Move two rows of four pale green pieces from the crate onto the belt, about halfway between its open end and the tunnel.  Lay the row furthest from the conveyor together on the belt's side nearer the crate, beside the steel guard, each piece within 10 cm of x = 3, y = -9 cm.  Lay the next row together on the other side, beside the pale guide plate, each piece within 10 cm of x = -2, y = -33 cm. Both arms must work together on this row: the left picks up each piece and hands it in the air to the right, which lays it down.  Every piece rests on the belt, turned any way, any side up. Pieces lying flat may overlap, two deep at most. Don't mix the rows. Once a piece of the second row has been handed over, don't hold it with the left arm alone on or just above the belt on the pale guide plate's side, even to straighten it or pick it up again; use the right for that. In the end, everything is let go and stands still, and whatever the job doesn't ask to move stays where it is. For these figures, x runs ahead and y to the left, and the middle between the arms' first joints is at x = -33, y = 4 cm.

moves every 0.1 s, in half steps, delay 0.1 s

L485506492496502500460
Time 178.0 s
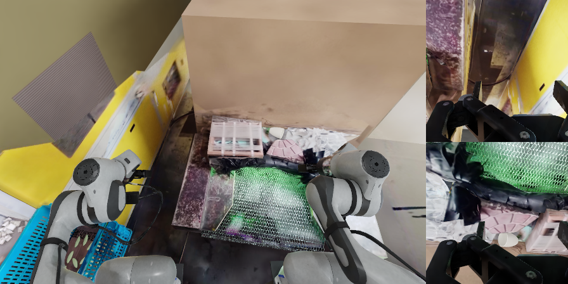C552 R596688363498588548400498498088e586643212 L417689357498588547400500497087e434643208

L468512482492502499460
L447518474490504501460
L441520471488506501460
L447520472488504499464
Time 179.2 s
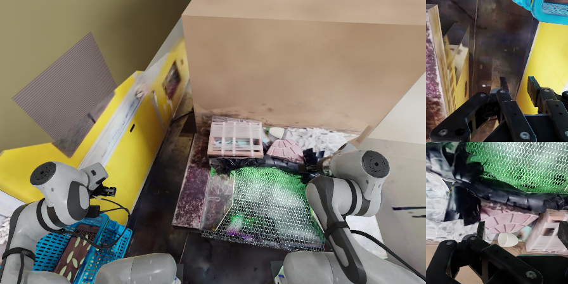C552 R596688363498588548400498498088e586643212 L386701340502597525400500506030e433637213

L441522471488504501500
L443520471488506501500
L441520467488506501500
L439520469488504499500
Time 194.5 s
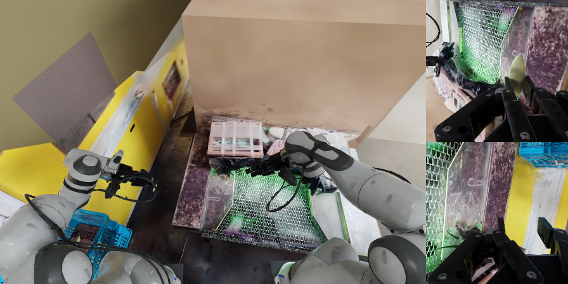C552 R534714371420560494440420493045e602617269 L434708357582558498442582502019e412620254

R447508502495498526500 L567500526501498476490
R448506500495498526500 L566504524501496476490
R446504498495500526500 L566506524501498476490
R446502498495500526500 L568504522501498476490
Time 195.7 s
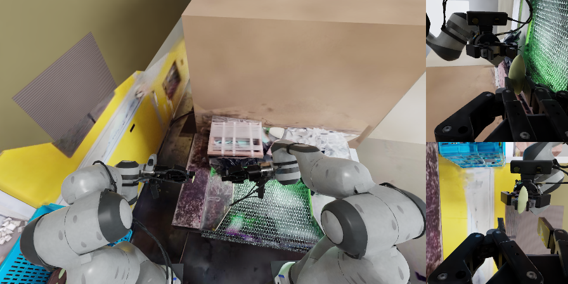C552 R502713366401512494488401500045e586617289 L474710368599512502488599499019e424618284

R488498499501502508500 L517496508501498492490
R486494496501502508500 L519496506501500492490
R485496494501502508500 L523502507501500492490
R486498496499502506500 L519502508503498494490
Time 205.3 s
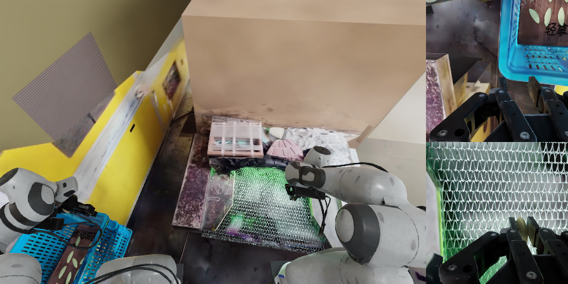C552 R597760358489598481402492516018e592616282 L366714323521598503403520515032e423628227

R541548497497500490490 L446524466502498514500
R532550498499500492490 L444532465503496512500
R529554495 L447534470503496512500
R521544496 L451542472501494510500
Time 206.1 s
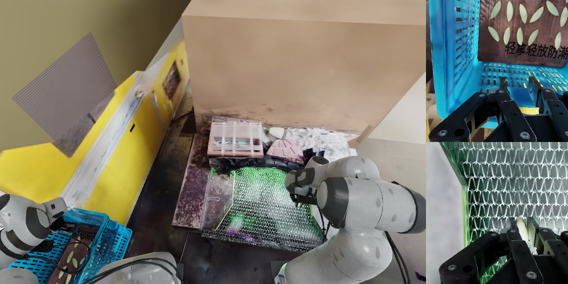C552 R608777356497598480401500516018e589620299 L346729311506600507400505507032e425627228

R500510504 L462558481500486502500
R500508502 L462558483500486502500
R500508500 L462558483500484500500
R500506502 L464558482500484500500
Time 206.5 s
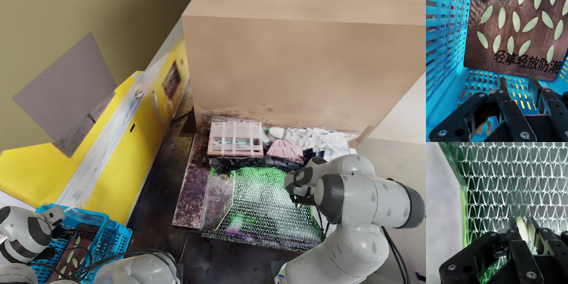C552 R608779356497598480401500516018e589621302 L339741307504600508400504496032e420624235

R502504502498500500514 L461556485500484500500
R502502502498500500513 L460556483500482500500
R500502502500500500513 L460554483502482502500
R500500500500500500506 L460554483500480502500
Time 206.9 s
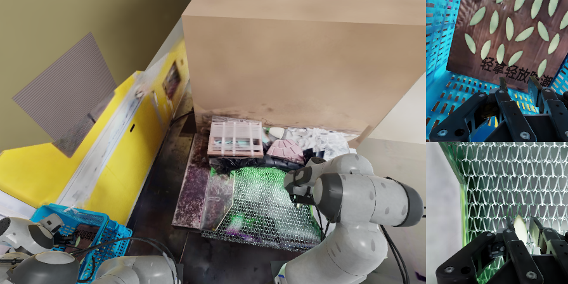C552 R608779357497598479401500516028e588621302 L331752303503600509402505482032e413621246

L462554483500480500500
L469532488500488500500
L471532491500486500500
R498480500 L462544480500476500500
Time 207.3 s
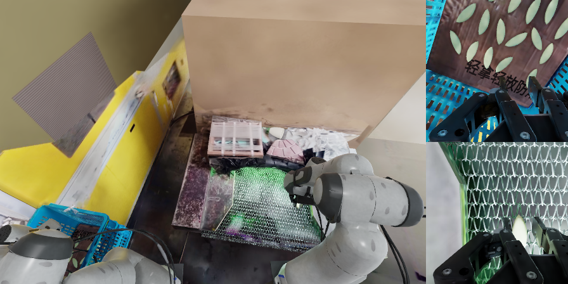C552 R608779356497598480401500516032e589621301 L325761301502600509405505470032e404622255

R498460500 L454558483500472500500
R500456500 L461544485500478500500
R490454503 L464534484498480502500
R477450511498498502500 L465532486498476502500
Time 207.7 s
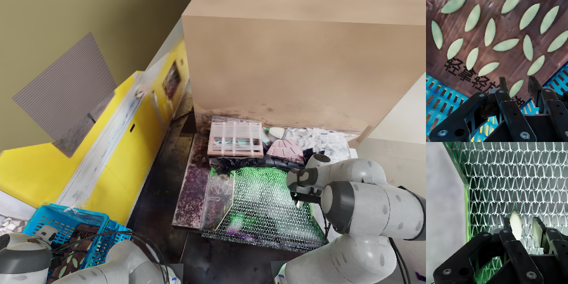C552 R607772357496598480401500516032e590619294 L318771297501599511412506454032e393629250

R466436516498498504500 L463540488498476500500
R463442520497498506500 L463552488500480500500
R459456521497496506500 L465558486500482500500
R457464523497496506500 L473556491498482500500
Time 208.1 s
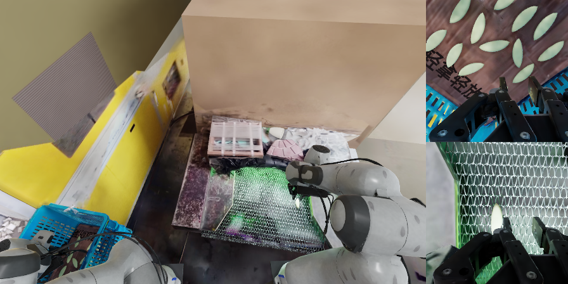C552 R601760360494598479401497513032e591617285 L312781295500599510421506440032e385635248

R474476513 L479532493498490502500
R483480508 L486516496
R481484510500500504500 L494514497
R474480513 L494520497
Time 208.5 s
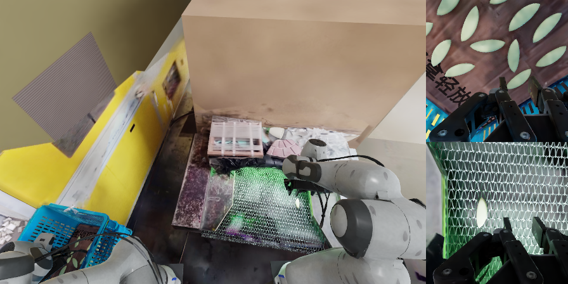C552 R595755363492597478401495512032e591616284 L310788294500600510424506435032e379640248

R481482510498498504500 L494518499
R485488504 L492512497498498500500
R487490505 L494508497
R489490507 L494508499
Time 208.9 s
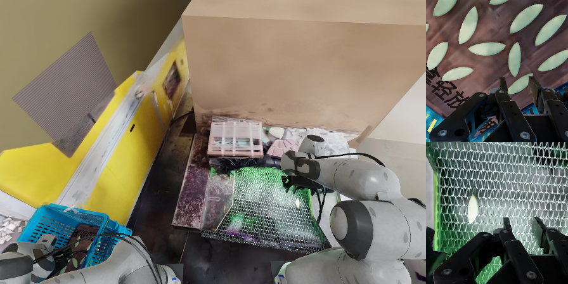C552 R592752365491597477401493511032e591616284 L310791295500600510425506434032e377642248

R489490507500500502500 L494510497
R487490507 L493510495
R490492503 L492508497e495510487
R494496501 L494502497e497506490
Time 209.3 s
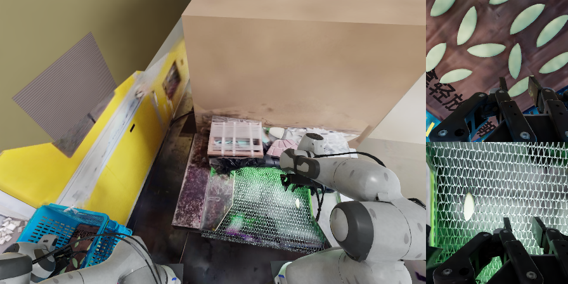C552 R590750366490597477401492511032e590616283 L310793295500600510425506434032e375644248

L494498497
L496496496
L496496500
L496496498
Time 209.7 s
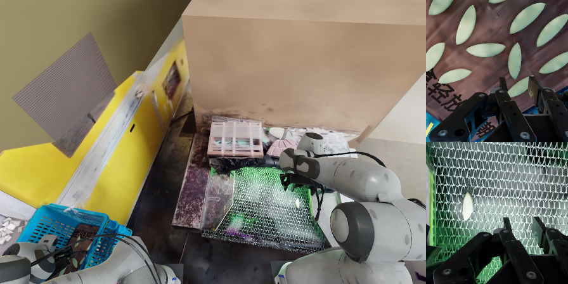C552 R589749367490597477401492511032e590616283 L309794295500600510425506434032e374645247

L496496498
L496498498
L496498498
L496496498
L496496496
L496498496
L496498496
L496496498
L496496498
L496496496
L496498496
L496498496
L496496496
L496496496
L496498496
L496498496
L496498496
L496496496
L496496496
L496498498
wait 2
L496510500
L496522500
L496536502
L496538502502498502500
L494524499
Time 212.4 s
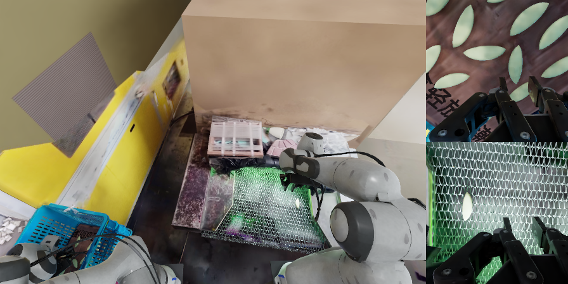C552 R589749367490597477401492511032e590616283 L309799295500600510425506434032e372648247

L496518500e490520485
L494516499e492520483
L496514500
L496512500
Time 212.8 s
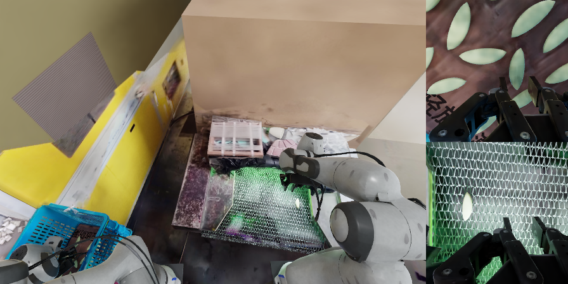C552 R589749367490597477401492511032e590616283 L309803295499600510425506434032e370652245

L498510500
L498514500
L496514502e494518483
L496512500e494520479
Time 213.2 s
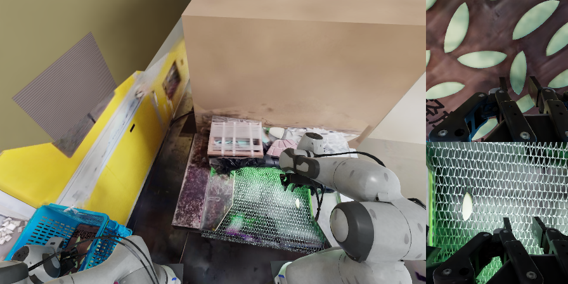C552 R589749367490597477401492511032e590616283 L309806295500600510425506434032e368654245

L496512500
L498508498
L498508498498500500468
L498508498498500500468
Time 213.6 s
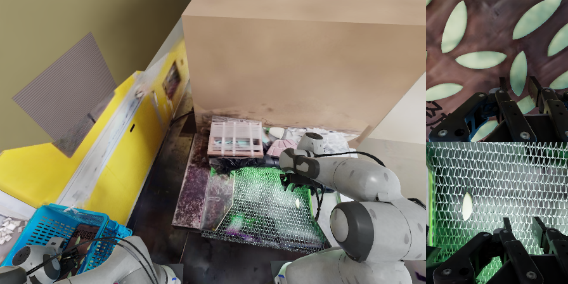C552 R589749367490597477401492511032e590616283 L309807295499599510425506434030e368656242

L500508500500500500470e497508494
L505508505500500498480e497508494
L505508505500500498481
L505508505500500498481
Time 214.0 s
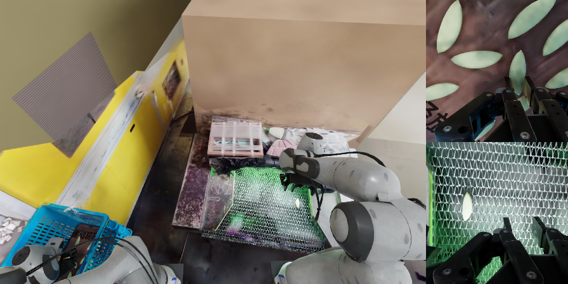C552 R589749367490597477401492511032e590616283 L308807294499600509425505434018e368656242

L505508505502500498481
L505508505
L505508505
L505508505
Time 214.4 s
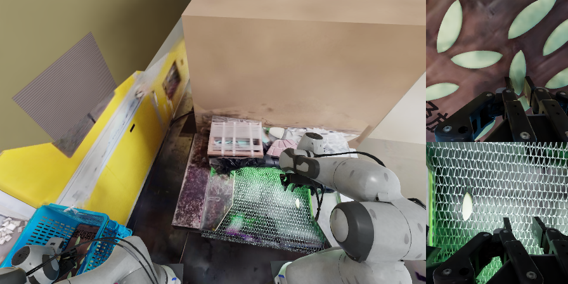C552 R589749367490597477401492511032e590616283 L308807294499600509425505434018e368656242

L505508505
L505508505
L505508505
L505508505
L505508505
L505508505
L505508505
L505508505
L505508505
L506492503
L506476503
L508446501500502500490
L505426495498506502490
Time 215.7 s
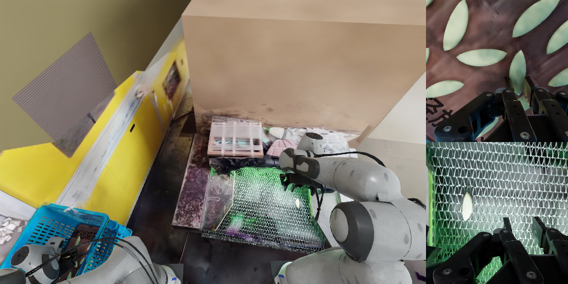C552 R589749367490597477401492511032e590616283 L309804295499599510425506434018e369654241

L510432497
L518440502500512498490
L527442509502520498490e542466481
L531432508500520500490e552458484
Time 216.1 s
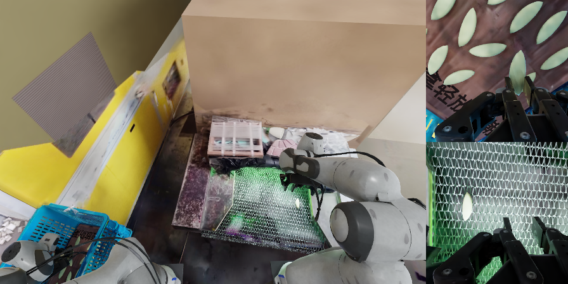C552 R589749367490597477401492511032e590616283 L311790296499600509420505440018e377645240

L520456502500512500490
L522458505500514500490
L527450511502522500490
L535434508500524502490
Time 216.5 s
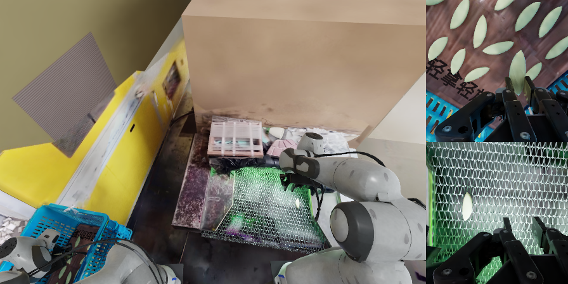C552 R589749367490597477401492511032e590616283 L316780298500599510413505451018e385639239

L538434506498524502490
L537438512500522500490
L537438512500522498490
L524458505500514500490
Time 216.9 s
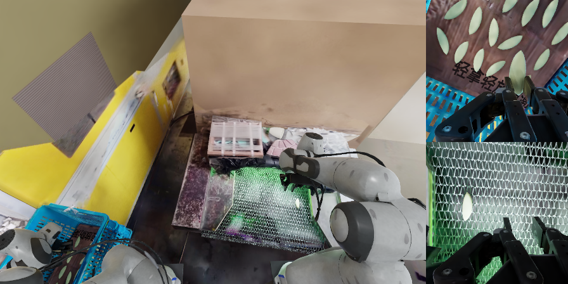C552 R589749367490597477401492511032e590616283 L323767300501600509405504468018e396631239

L523460507500512500490
L531450514500518500490
L537434512498520500490
L526456505500512500490
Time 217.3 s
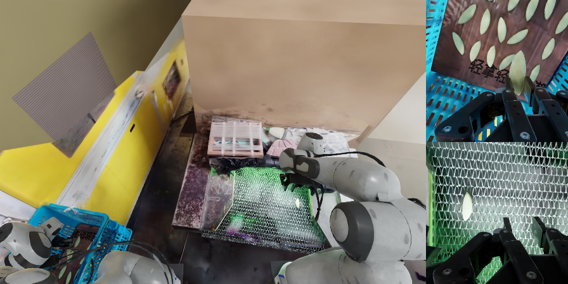C552 R589749367490597477401492511032e590616283 L328757303502600509402503480018e405627238

L525460509500512498490
L533452514500516498490
L536434516498516500490
L523458507500510500490
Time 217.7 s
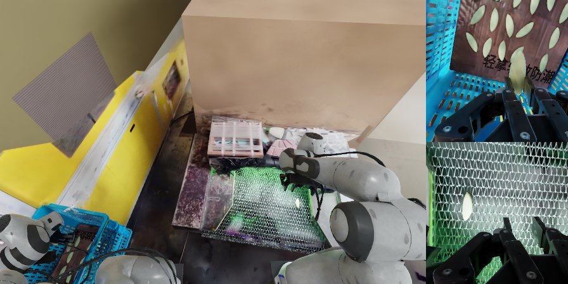C552 R589749367490597477401492511032e590616283 L334747306503600508401504491018e412627232

L525462507500510500490
L531452514498514500490
L538436519496516500490
L523458509498508500490
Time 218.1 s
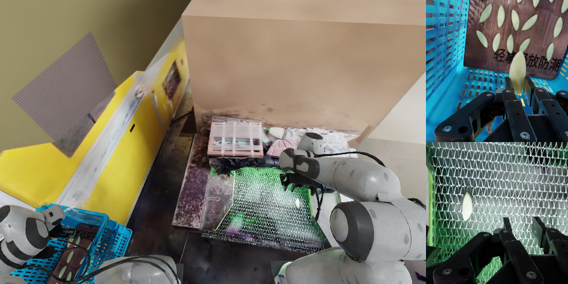C552 R589749367490597477401492511032e590616283 L340737309504600507400504501018e417630226

L527464511500508498490
L534456516500510496490
L544442521498512496490
L525462511498508498490
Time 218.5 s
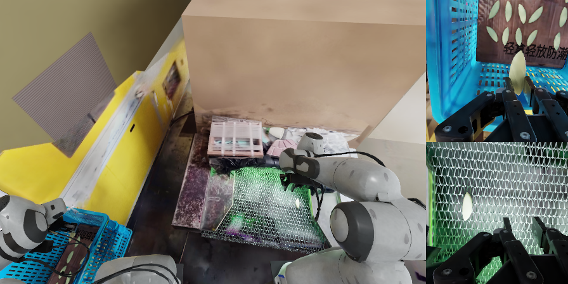C552 R589749367490597477401492511032e590616283 L347727312506600507400506508018e420632221

L532472516499506494490
L544468523499506490490
L551456530497508492490
L551464530495504489490e497492512
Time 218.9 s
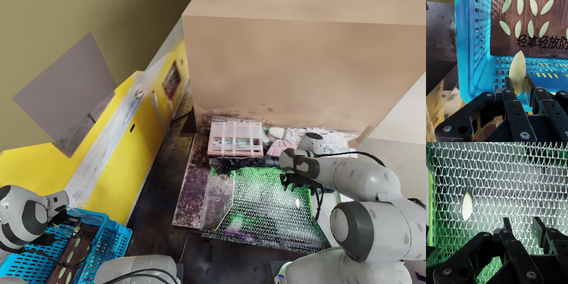C552 R589749367490597477401492511032e590616283 L354720316511599505401510514018e420633220

L557476531496500485490e494488517
L555478533498500486490
R488494501501498506514 L556480535498500484490
R477490503501498510514 L558486535496498481490
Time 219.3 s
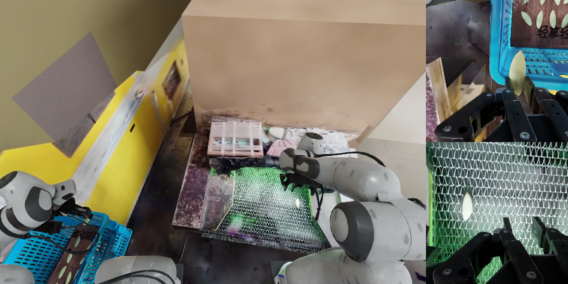C552 R589749367489597477401491511033e590616283 L366715323521598503403520515018e418632223

R471486503501500512511 L556490535494498483490
R461482504502498516500 L556490537496498483490
R449478504503498523500 L558488535496496481490
R447474504503500523500 L557490533496496481490
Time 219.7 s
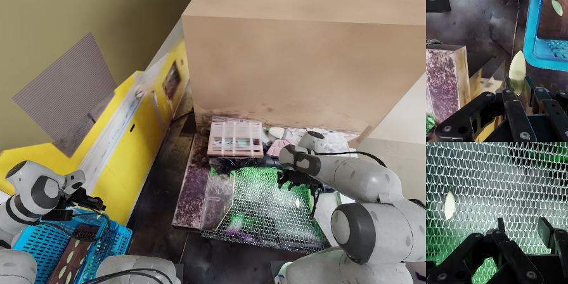C552 R582746368479595478402481509046e591616282 L379712330533594501406533513018e415629227

R447474504503500523500 L556490535496498483490
R443474505503498525500 L558490537496498481490
R443474505503498525500 L556490535496496481490
R443474505503498525500 L556492535496496481490
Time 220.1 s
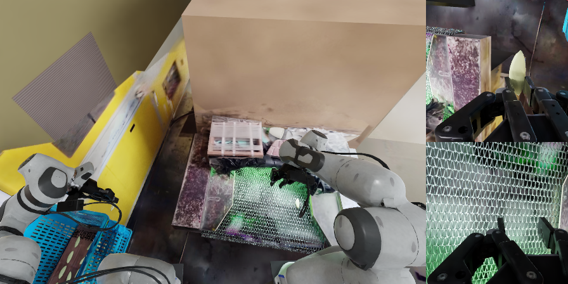C552 R570741369463591480407464508046e591616280 L392710338546589499412545510018e412628232

R443474505503498525500 L560492535496498481490
R445474506503498525500 L559494533496498481490
R445474506503498525500 L559494531496496479490
R443476505503500525500 L561494531498496480490
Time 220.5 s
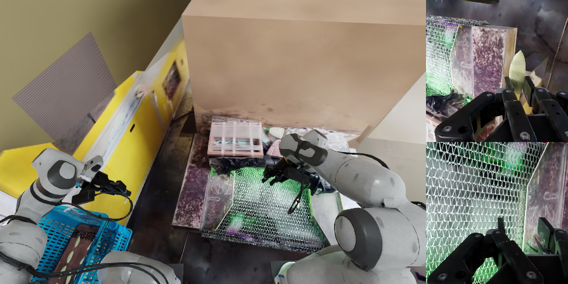C552 R558735370448583481415448505046e591616280 L404709345558582498418557507018e409626238

R445478506503500523500 L561496529498498480490
R445478506503498525500 L561498531498498480490
R443476505503498525500 L563500531496496479490
R447476506503500525500 L561500531498496480490
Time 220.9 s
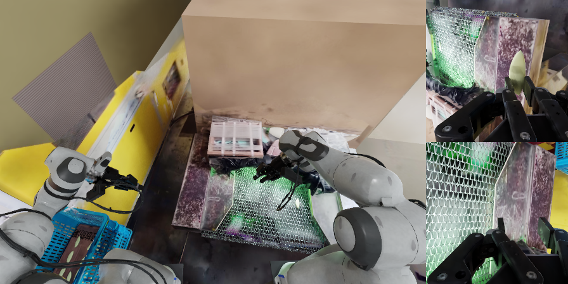C552 R546730371434573483426433503046e591616281 L418707350569572498428569505018e406625242

R445476502503500523500 L563502527498498480490
R446478500503500525500 L563502527499498478490
R448480500503500525500 L561504527499498478490
R448482500501502524500 L561504527501498478490
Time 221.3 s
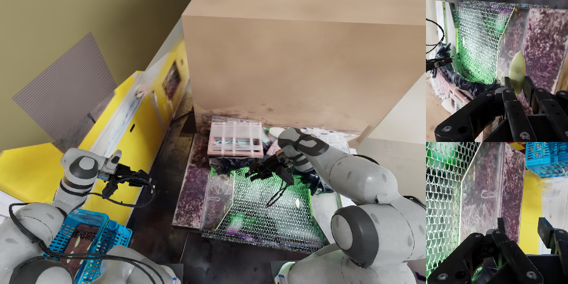C552 R534725372422560484439421501046e590616283 L432707356580560498440580503018e404624248

R448480498501502524500 L563504525501496478490
R448482496503502523500 L564504523499496478490
R450484494503504523500 L564506523499498478490
R449484492503504525500 L566508524501498476490
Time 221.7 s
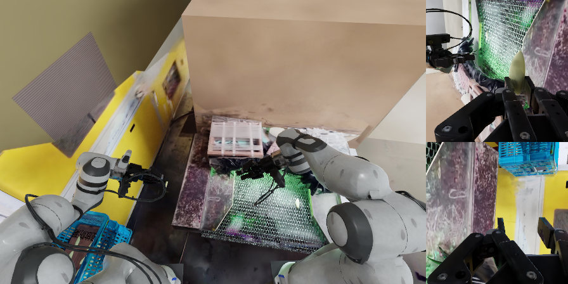C552 R523720371412546486454411500046e588617285 L445707360589546499454589501018e402623255

R449484490501504524500 L564508523501498478490
R451486490501504522500 L564510522501496478490
R449486488501504522500 L564506523501496476490
R451486486501506524500 L564510522499498476490
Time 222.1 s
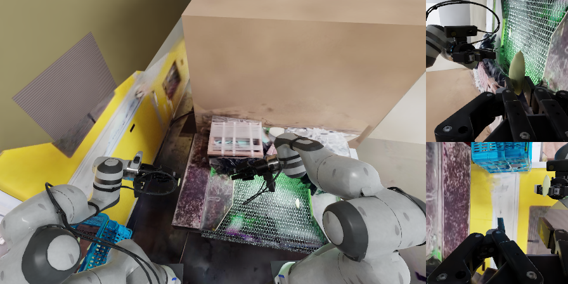C552 R512716370405530489470405500046e587617287 L459708365596530500470596501018e402622265

R453490487501506524500 L562510521499498478490e530490572
R459490487502506520500 L556506521500498480490
R463492488502504516500 L548506518502498482490
R471492489500504514500 L537506514502498486490
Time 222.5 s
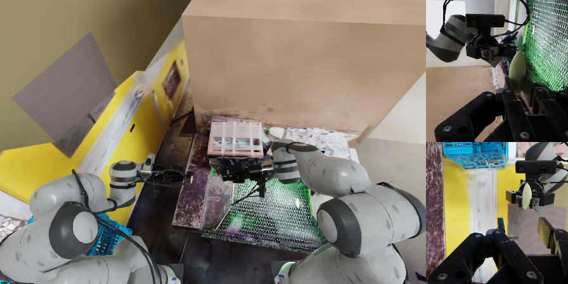C552 R503713367401514493486401499046e584617290 L472709368599514501486599500018e406621277

R485498494499502508500 L519502510501498492490
R489500495499502506500 L515502508499498494490
R487496494501502506500 L515500508499498492490
R485498492501502508500 L521502507501500492490
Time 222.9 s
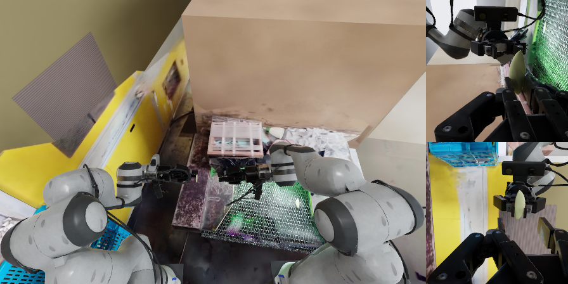C552 R499712366400507495493400499046e583618291 L477710370600507503493600500018e409621283

R489500493499502506500 L517502506501500494490
R491498495500502504500 L509502507500498496490
R489498495500502504500 L509502505501498494490
R489496495499502506500 L513504506
